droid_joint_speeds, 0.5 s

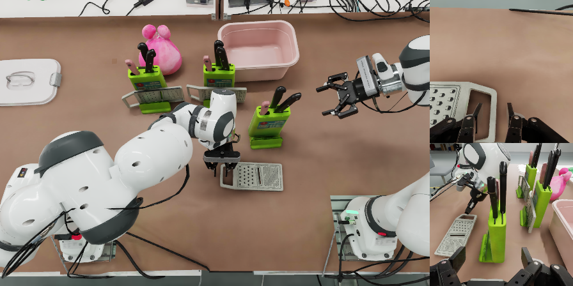R joints 49 -23 -47 -155 53 126 -127, 366 -326 244, -6 83 -56, 100 7 0, 84. L joints 85 -42 -142 -108 -55 107 155, 164 15 45, -57 2 -82, 3 100 1, 36. Camera -45 29 1035, 32 1 -95, -1 -100 -1

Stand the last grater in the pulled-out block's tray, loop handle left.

[0.00, 0.00, 0.00, 0.00, 0.00, 0.00, 0.00, 0.00, 0.08, -0.01, -0.10, 0.01, 0.02, 0.06, 0.00, 0.56]
